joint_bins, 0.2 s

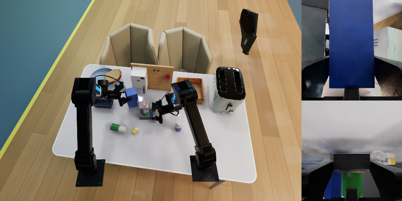R joints 17 154 75 18 -52 -59, 382 -30 20, 6 82 -57, -100 7 -1, 66. L joints 0 144 80 5 61 54, 464 107 140, 22 -86 -46, 96 26 -3, 62. Camera -191 -28 1101, 54 0 -84, -4 -100 -3

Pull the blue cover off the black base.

128 128 128 128 128 128 77 128 144 133 143 127 125 67
